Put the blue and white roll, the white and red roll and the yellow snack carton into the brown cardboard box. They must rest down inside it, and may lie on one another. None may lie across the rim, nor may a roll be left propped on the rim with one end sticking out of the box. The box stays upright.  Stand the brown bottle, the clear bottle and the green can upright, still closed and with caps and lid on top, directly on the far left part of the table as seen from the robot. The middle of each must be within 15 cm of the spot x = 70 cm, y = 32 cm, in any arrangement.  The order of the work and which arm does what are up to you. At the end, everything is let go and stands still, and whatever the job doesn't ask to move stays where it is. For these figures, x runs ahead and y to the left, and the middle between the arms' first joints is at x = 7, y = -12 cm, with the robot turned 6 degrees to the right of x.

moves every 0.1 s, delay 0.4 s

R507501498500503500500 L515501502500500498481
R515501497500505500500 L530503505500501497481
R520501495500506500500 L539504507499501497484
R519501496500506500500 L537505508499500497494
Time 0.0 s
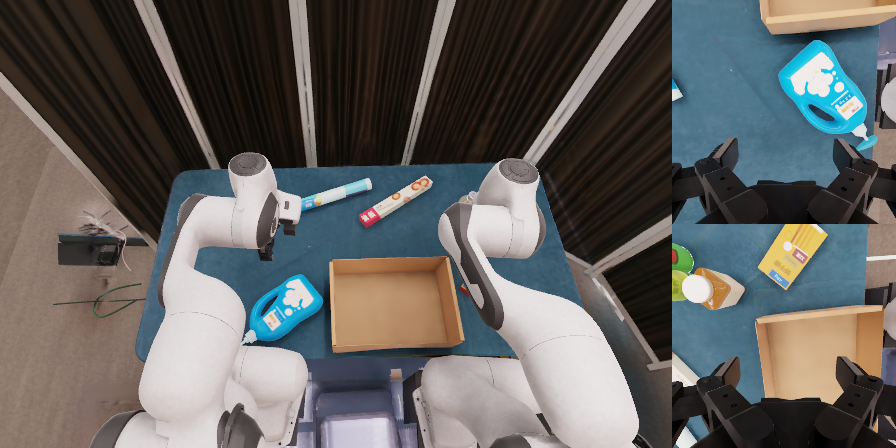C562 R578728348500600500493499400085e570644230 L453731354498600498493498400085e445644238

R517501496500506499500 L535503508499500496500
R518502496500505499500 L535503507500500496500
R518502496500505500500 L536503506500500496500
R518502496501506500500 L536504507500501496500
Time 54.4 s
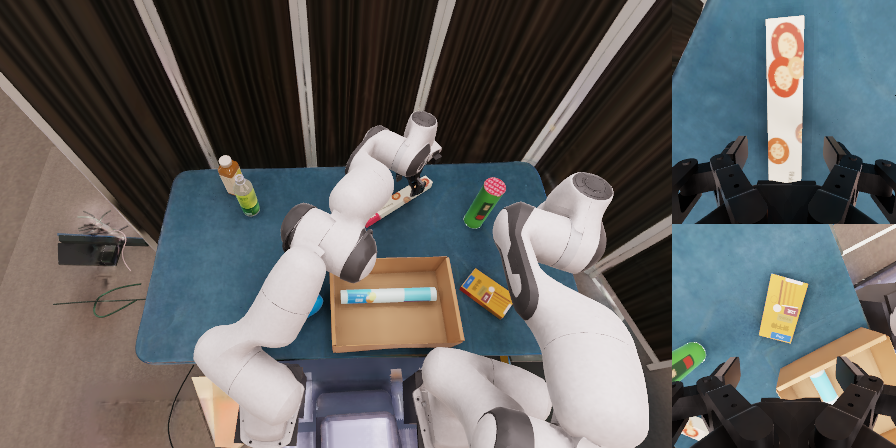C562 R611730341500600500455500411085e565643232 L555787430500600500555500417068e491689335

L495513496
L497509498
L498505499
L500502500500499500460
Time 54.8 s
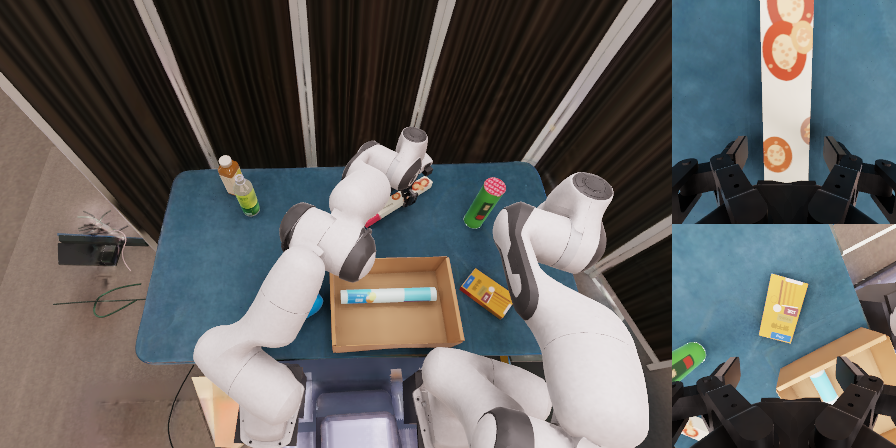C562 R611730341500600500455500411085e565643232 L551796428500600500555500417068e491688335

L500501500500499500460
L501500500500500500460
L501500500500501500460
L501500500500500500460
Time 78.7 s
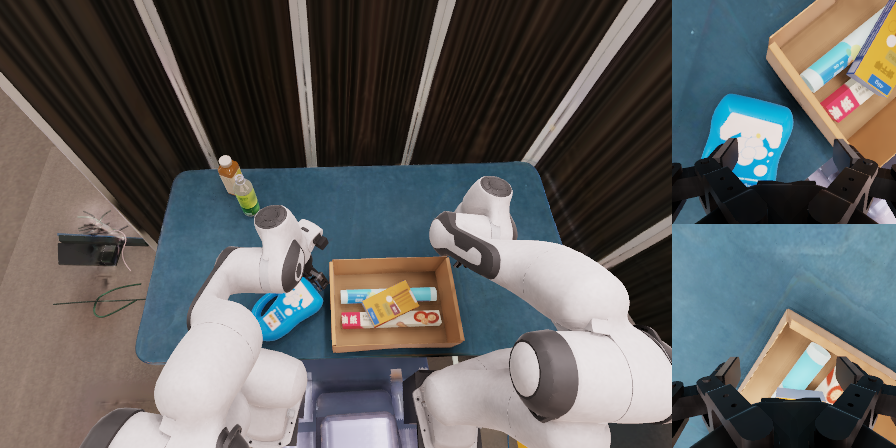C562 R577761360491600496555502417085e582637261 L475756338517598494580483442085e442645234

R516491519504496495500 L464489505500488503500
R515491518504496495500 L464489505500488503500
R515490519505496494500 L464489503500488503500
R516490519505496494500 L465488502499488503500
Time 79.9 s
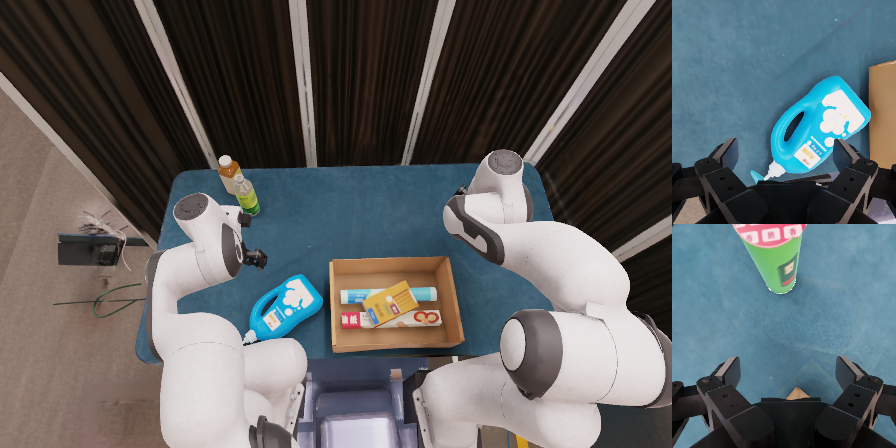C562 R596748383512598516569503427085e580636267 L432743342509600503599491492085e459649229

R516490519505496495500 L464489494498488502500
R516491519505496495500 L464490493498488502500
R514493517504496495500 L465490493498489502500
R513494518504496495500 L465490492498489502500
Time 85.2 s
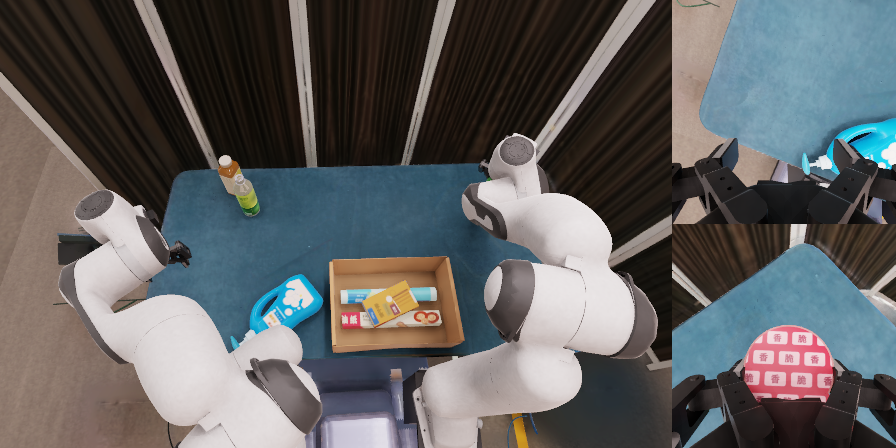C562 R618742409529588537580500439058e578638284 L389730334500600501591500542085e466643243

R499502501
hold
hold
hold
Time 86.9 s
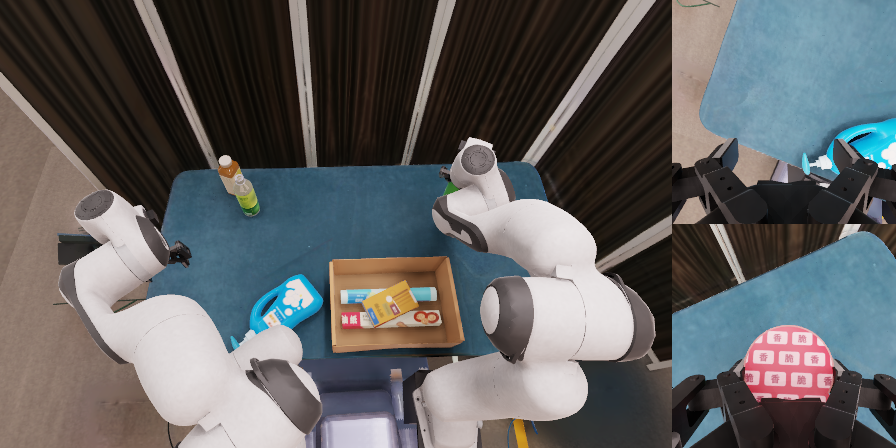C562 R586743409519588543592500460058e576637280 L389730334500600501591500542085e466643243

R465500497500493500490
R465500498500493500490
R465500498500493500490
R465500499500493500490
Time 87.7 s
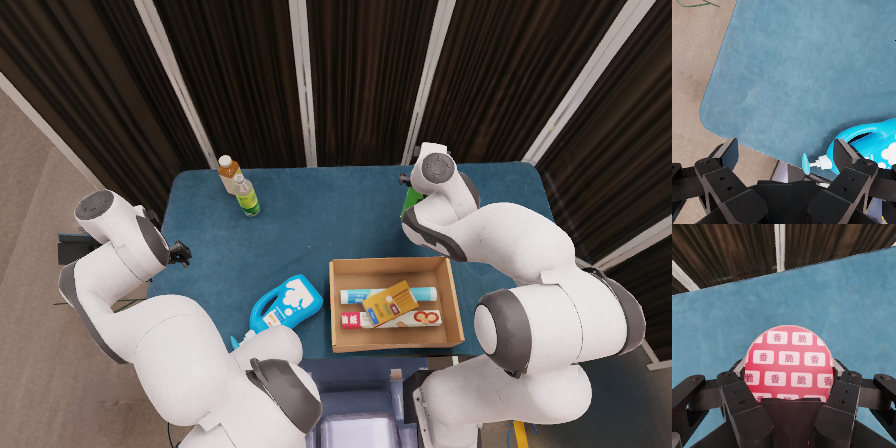C562 R558743407510588546598500479058e573637279 L389730334500600501591500542085e466643243

R465500500500493500490
R465500500500493500490
R465500500500493500490
R465501500500493500490
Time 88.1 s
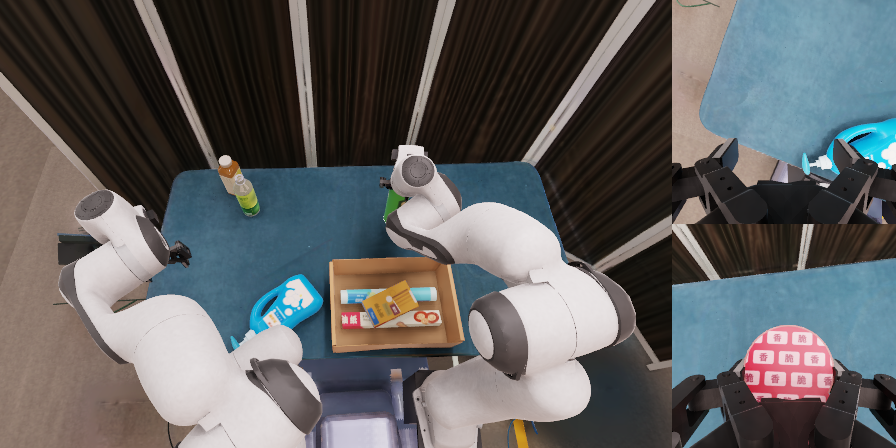C562 R541743406504588547600500491058e570637280 L389730334500600501591500542085e466643243

R465501500500493500490
R465501500500493500490
R465500500500493500490
R465500500500492500490
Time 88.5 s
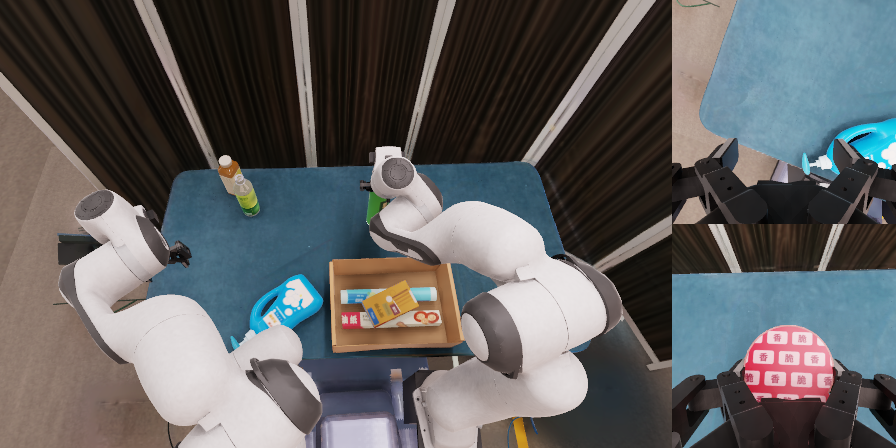C562 R528743405500588547600500501058e568638282 L389730334500600501591500542085e466643243

R465500500499493500490
R465501500499493501490
R465500501500493500490
R465501500500493500490
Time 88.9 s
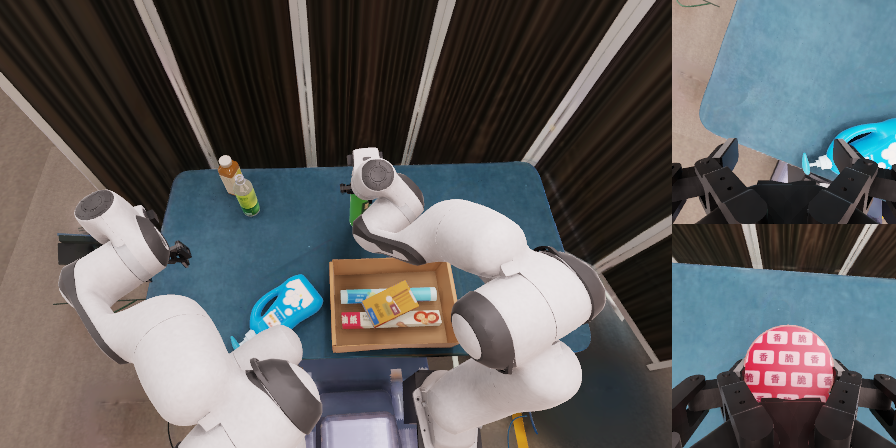C562 R513743404495588547599499512058e564639284 L389730334500600501591500542085e466643243

R464501500500493500490
R465501500500493500490
R465500500500493500490
R465500500500493500490
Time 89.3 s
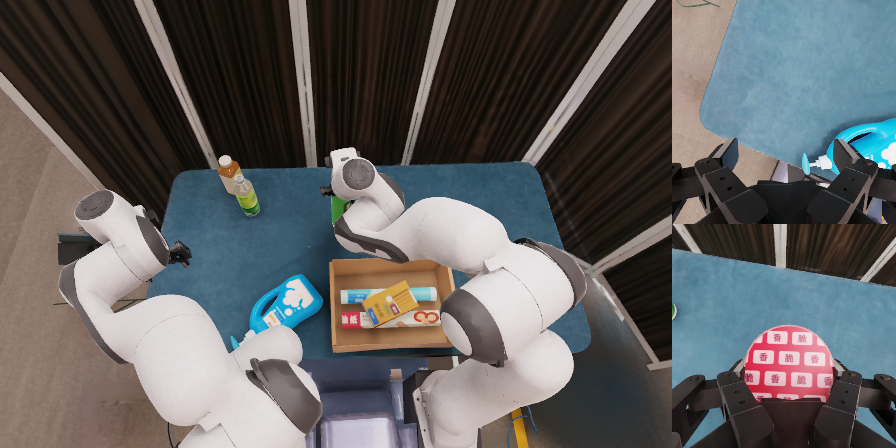C562 R496743404489588546597500524058e559640288 L389730334500600501591500542085e466643243

R464500500499493500490
R465500500499493500490
R465500500500493500490
R465500500500493500490
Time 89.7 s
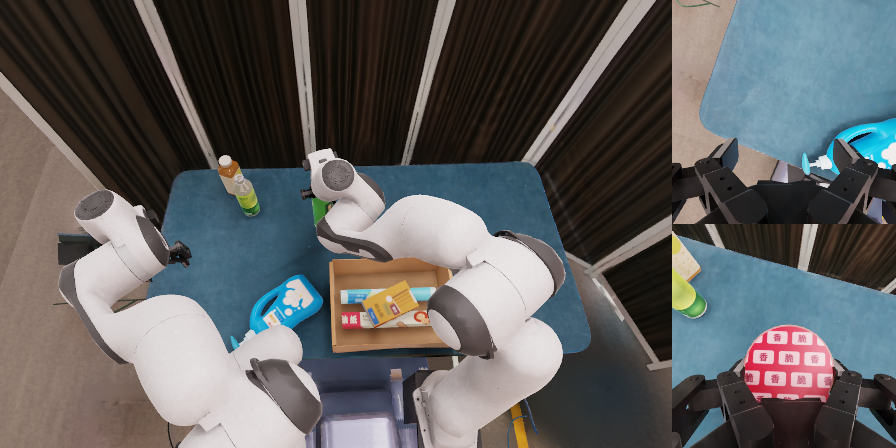C562 R483743403484588545594500533058e555642292 L389730334500600501591500542085e466643243

R465501500500493499490
R464501501500493500490
R464500501500493500490
R465501500499493500490
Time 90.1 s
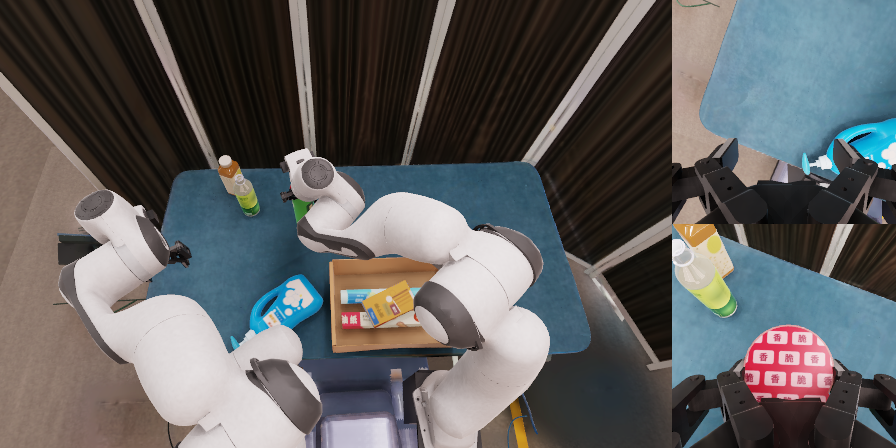C562 R468743402480588543590500543058e550645296 L389730334500600501591500542085e466643243

R465500500499493500490
R464500500500492500490
R464500500500493500490
R464500500500493500490e490515517
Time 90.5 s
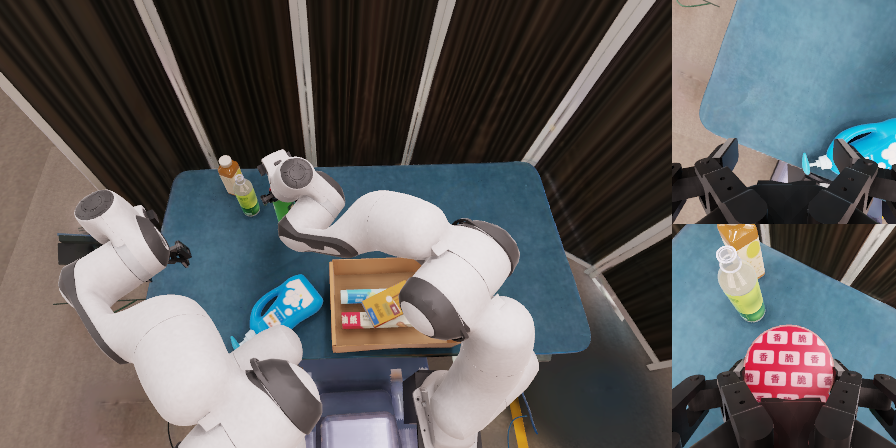C562 R453743401475588540585500552058e545649300 L389730334500600501591500542085e466643243

R464500501500493500490e489517517
R466500502500493500490
R466501502500493499490
R463499499499493500490
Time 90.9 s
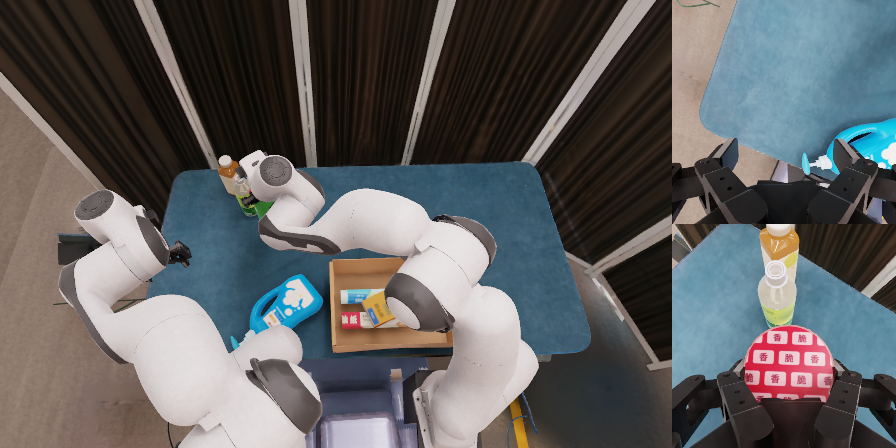C562 R436743400470588537578500563058e539655305 L389730334500600501591500542085e466643243

R463499500499493500490
R465502502500493500490
R469505502500494500490
R479504501500496500490
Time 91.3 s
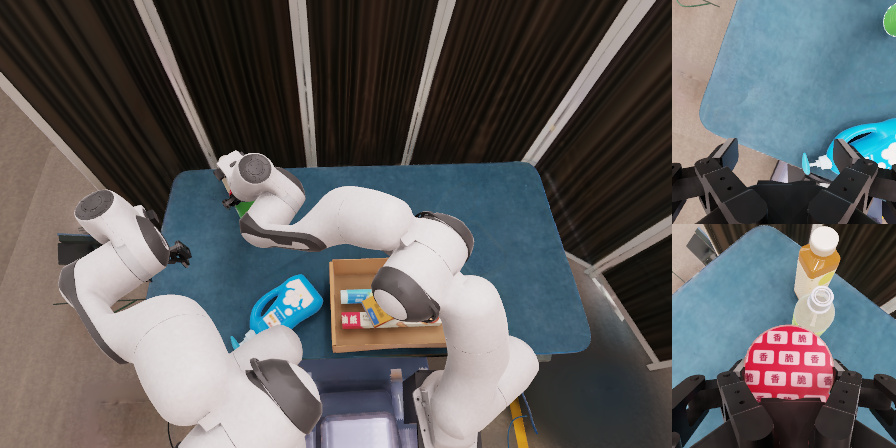C562 R423744399467588534572500570058e534661310 L389730334500600501591500542085e466643243

R488508501500498500490
R493511502500498500490
R491514501
R491511501
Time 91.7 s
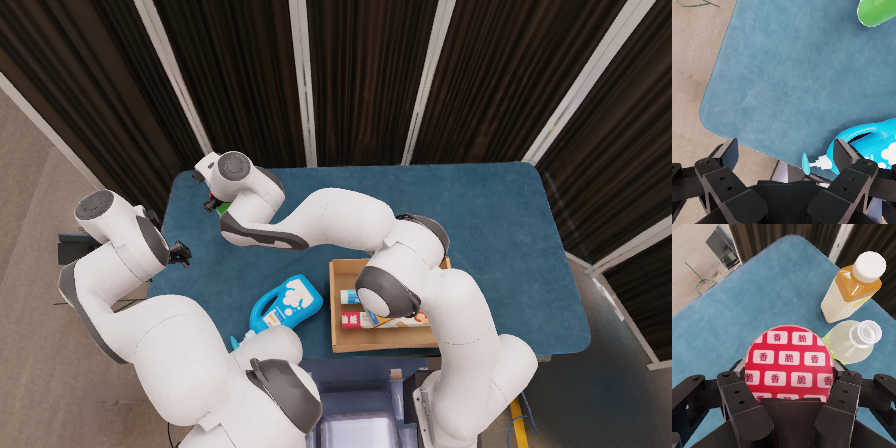C562 R408746398464588530564500577058e527670314 L389730334500600501591500542085e466643243

R495505502501499500490
R498504502
R500506502
R500508502
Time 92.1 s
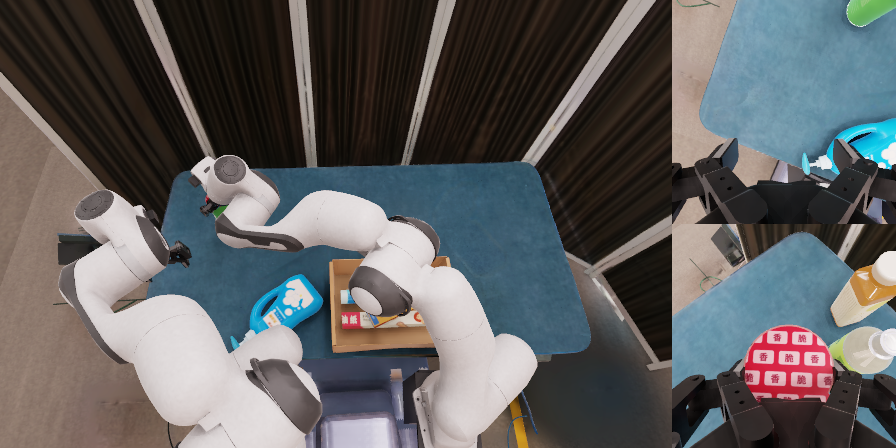C562 R406750398463588529563500578058e525674315 L389730334500600501591500542085e466643243

R500507501
R501504501
R501503501
R500503501
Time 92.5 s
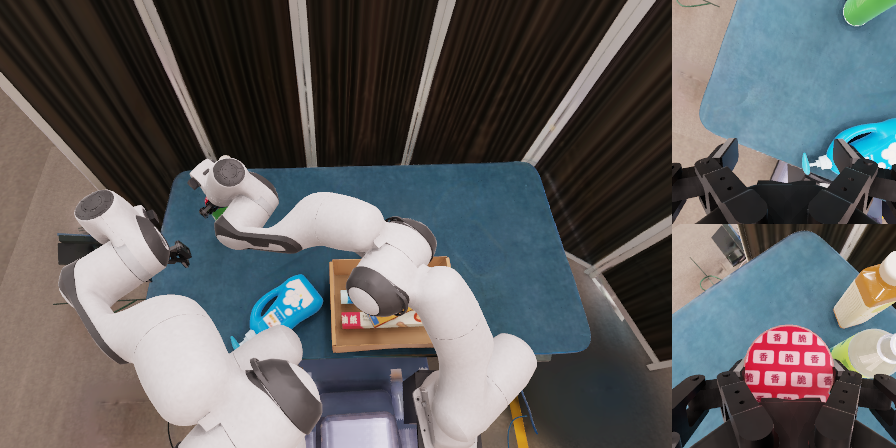C562 R405753398463588529562500579058e523676316 L389730334500600501591500542085e466643243

R500503501500501500527
R500501502500501500527
R500500502500501500527
R501501501500500500520
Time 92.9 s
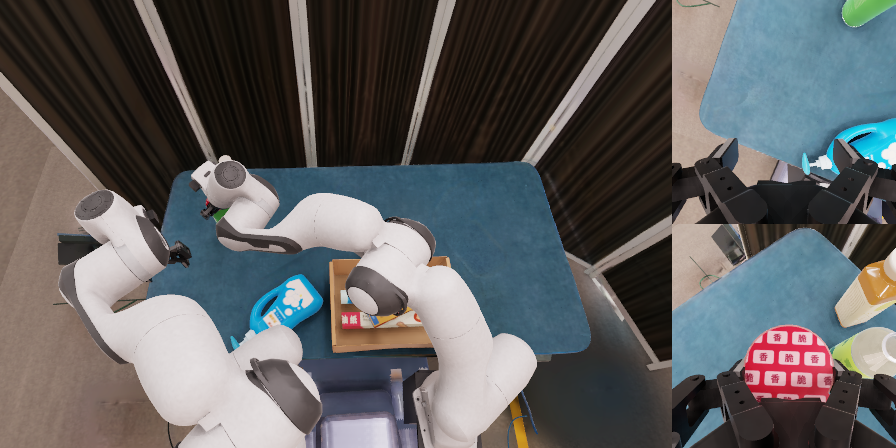C562 R405755398463588529562500579058e523677316 L389730334500600501591500542085e466643243

R501501501500500500512
hold
hold
hold
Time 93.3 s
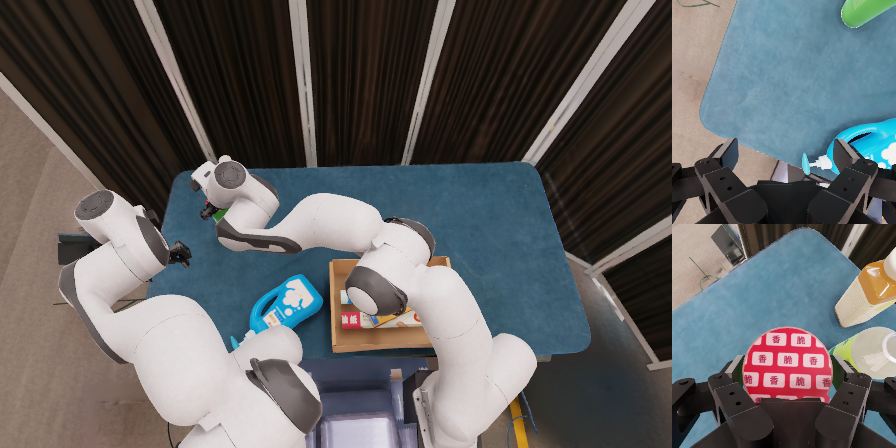C562 R405755399463588529562500578077e523677316 L389730334500600501591500542085e466643243

hold
hold
hold
hold
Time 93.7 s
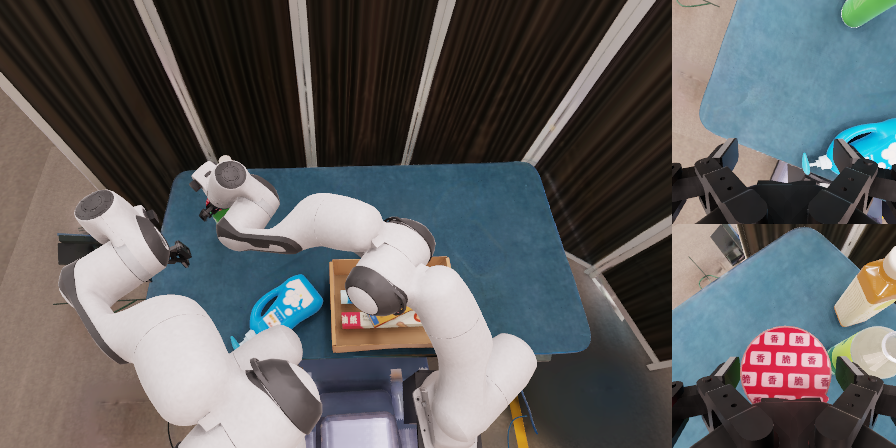C562 R405755399463588529562500578085e524676316 L389730334500600501591500542085e466643243

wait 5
R502476498
R504451496
R510441491
R513451488
R508482492
R504498498
R500504499
hold
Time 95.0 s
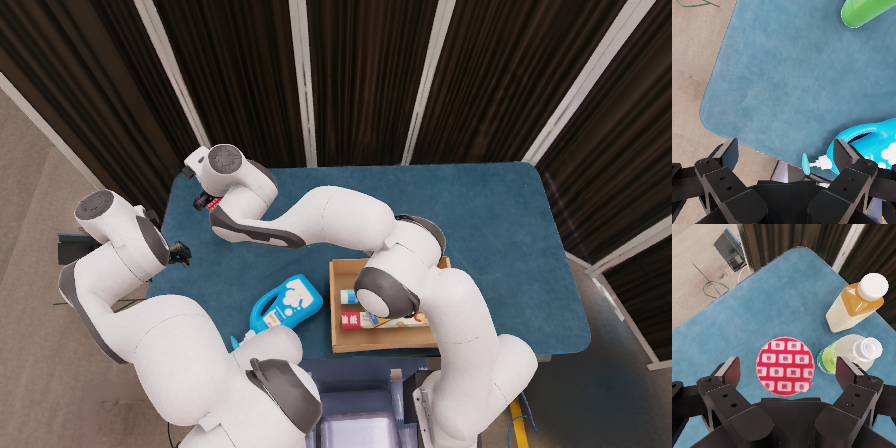C562 R407734396463588530562500578085e527669313 L389730334500600501591500542085e466643243

hold
hold
hold
hold
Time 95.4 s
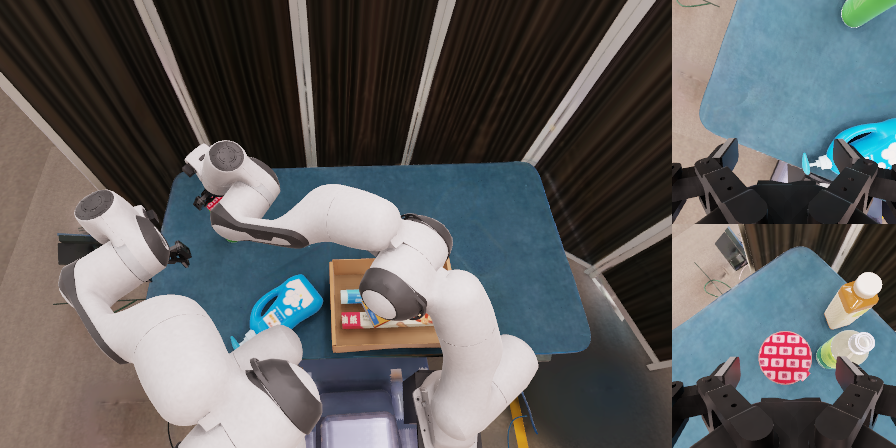C562 R408734396463588529562500578085e529666312 L389730334500600501591500542085e466643243

hold
hold
hold
hold
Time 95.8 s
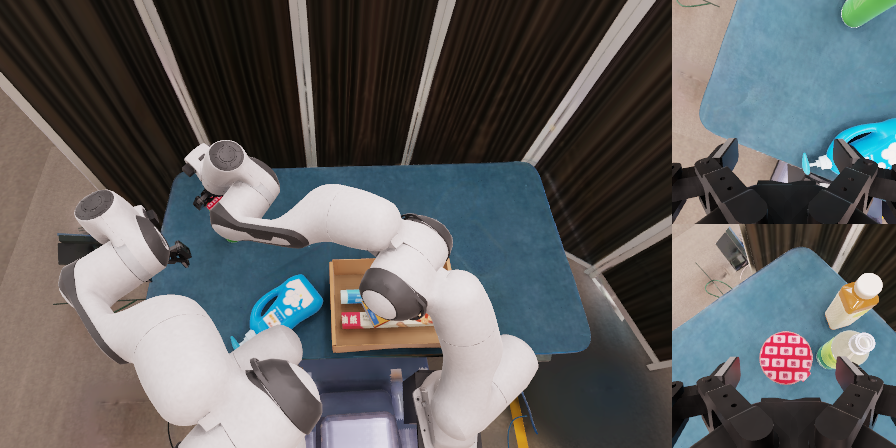C562 R408734396463588529562500578085e529666312 L389730334500600501591500542085e466643243

hold
hold
hold
hold
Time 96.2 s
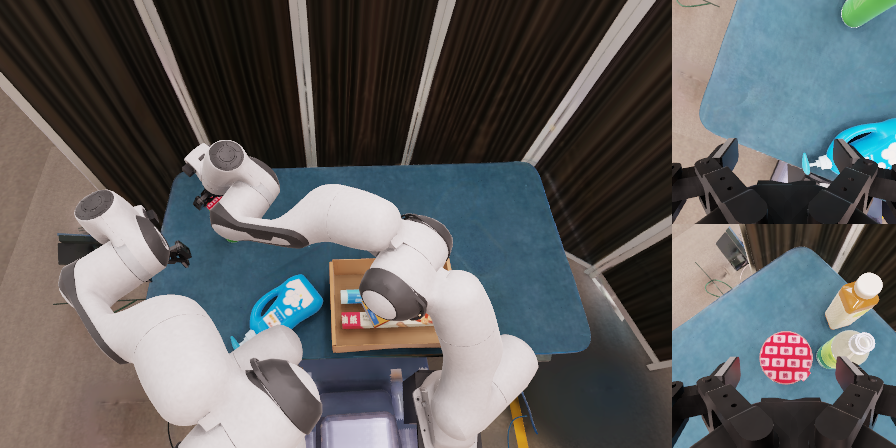C562 R408734396463588529562500578085e529666312 L389730334500600501591500542085e466643243

hold
hold
hold
hold
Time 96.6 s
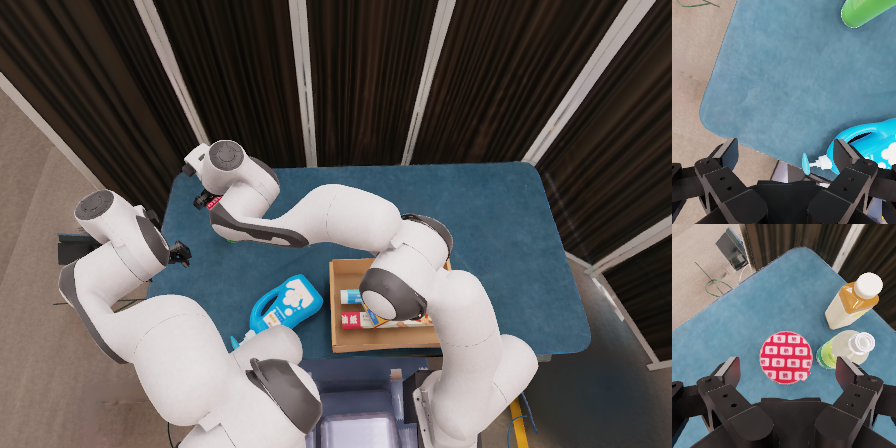C562 R408734396463588529562500578085e529666312 L389730334500600501591500542085e466643243

done
